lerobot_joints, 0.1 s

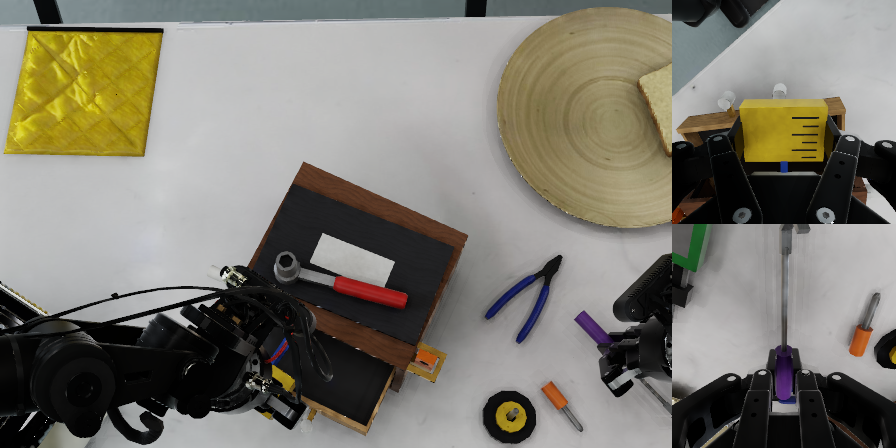R joints 38 -53 23 80 -126 36 26, 341 -317 46, 22 23 -95, -65 76 3, 15. L joints -78 26 10 -102 43 -35 43, 295 80 126, 9 -13 -99, 61 79 -4, 65. Camera 101 5 1175, 33 -1 -94, -3 -100 0
{"right_j1.pos": 37.8, "right_j2.pos": -52.8, "right_j3.pos": 22.8, "right_j4.pos": 80.3, "right_j5.pos": -126.5, "right_j6.pos": 36.0, "right_j7.pos": 25.5, "right_grip.pos": 18, "left_j1.pos": -78.5, "left_j2.pos": 25.6, "left_j3.pos": 9.5, "left_j4.pos": -101.6, "left_j5.pos": 43.3, "left_j6.pos": -35.0, "left_j7.pos": 43.2, "left_grip.pos": 74}

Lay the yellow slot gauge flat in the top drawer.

{"right_j1.pos": 37.6, "right_j2.pos": -50.3, "right_j3.pos": 21.8, "right_j4.pos": 77.2, "right_j5.pos": -127.4, "right_j6.pos": 35.3, "right_j7.pos": 25.5, "right_grip.pos": 0, "left_j1.pos": -84.3, "left_j2.pos": 20.3, "left_j3.pos": 13.1, "left_j4.pos": -97.0, "left_j5.pos": 37.2, "left_j6.pos": -34.9, "left_j7.pos": 44.5, "left_grip.pos": 28}
